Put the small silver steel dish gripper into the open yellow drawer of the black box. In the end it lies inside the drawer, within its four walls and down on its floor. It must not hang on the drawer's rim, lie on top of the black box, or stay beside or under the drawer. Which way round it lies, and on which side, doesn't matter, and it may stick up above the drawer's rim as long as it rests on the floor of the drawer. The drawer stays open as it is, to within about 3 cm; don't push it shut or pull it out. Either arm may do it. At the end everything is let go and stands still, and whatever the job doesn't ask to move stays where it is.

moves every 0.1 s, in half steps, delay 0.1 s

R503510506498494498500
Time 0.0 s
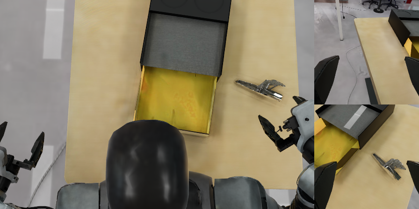C579 R564707287460557572589504546082e569705224 L427711277528526592596494472082e449719214

R503520514495488494500
R506526520495482492500
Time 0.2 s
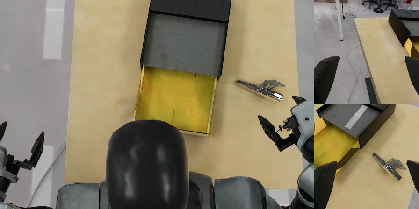C579 R563708287458557571588504548082e570705224 L427711277528526592596494472082e449719214

R508526521495482490500
R507522515495486492500e517474492
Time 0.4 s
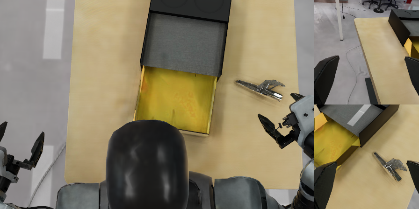C579 R564710289456559568585504552082e570704225 L427711277528526592596494472082e449719214

R505522516495486492500e519468492
R499520516497482494500
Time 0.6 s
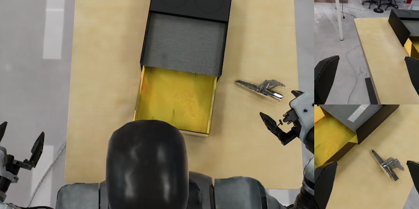C579 R565712290456561566584502554082e571703225 L427711277528526592596494472082e449719214

R500522522499480494500
R504524522497480492500
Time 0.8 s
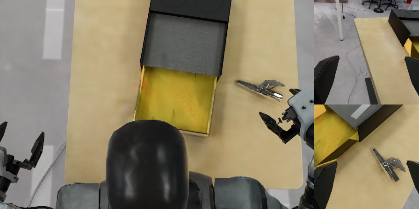C579 R565714292453563562580502559082e573700225 L427711277528526592596494472082e449719214

R506520518495484492500e517476512
R505520516495486492500e517472512
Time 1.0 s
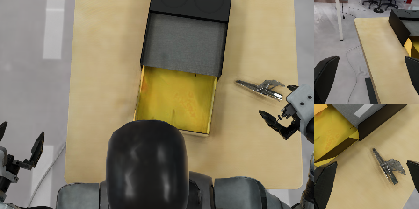C579 R566717294451565558577501564082e574699226 L427711277528526592596494472082e449719214

R504520518497484494500
R504520522497482494500
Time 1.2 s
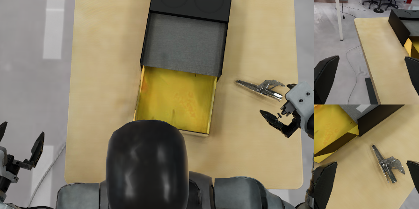C579 R566718294451567555575501566082e575697227 L427711277528526592596494472082e449719214

R506522522497480492500
R505518516497484492500
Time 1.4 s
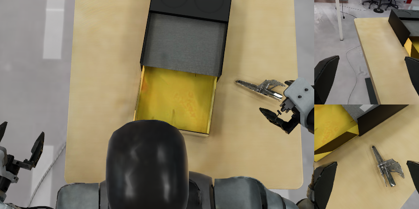C579 R566721297448568552571500571082e577696230 L427711277528526592596494472082e449719214

R507518513497486492500e512478521
R507520515497484492500e514474525
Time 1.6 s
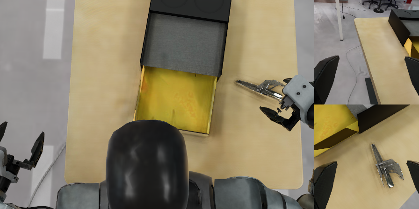C579 R567723298447570549568500573082e577696232 L427711277528526592596494472082e449719214

R506520522497482492500
R504520524497482494500
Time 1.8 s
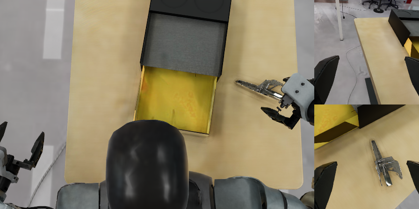C579 R568726299447573544564500577082e578693234 L427711277528526592596494472082e449719214

R504516518497486494500
R507518513495486492500
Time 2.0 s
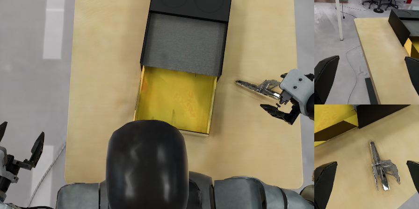C579 R567727301446573542561500579082e579693237 L427711277528526592596494472082e449719214

R507516513497486492500
R509516515497486492500e505482532
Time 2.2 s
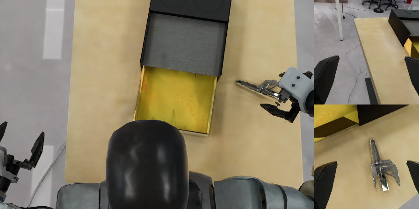C579 R568730302445575538557500582082e579693240 L427711277528526592596494472082e449719214

R509514513497486492500e505480530
R505510514498488496500
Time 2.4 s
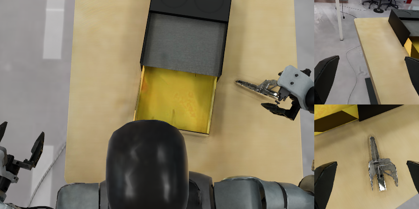C579 R569732303446577533553500585082e579692243 L427711277528526592596494472082e449719214

R501510516500490498500
R505506512500492496500
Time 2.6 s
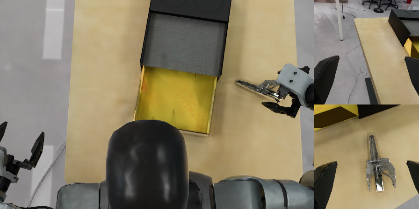C579 R569733304446578531550500587082e579691245 L427711277528526592596494472082e449719214

R505506510500492496500
R505504510500492498500
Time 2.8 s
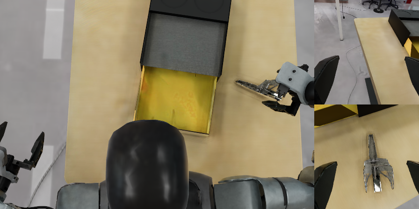C579 R569734305446579529548501588082e579692247 L427711277528526592596494472082e449719214

R503504512502492498500e500488522
R505504510500494496500e502484520
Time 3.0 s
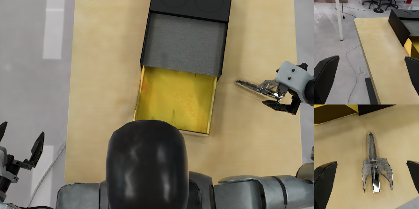C579 R569735305446580527546501589082e578692249 L427711277528526592596494472082e449719214

R503498512502494498500
R499498514
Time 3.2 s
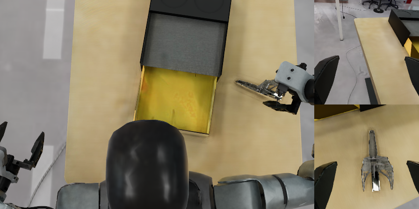C579 R570737305446581525544502590082e578691250 L427711277528526592596494472082e449719214

R503496512502496500500
R503498510502494498500
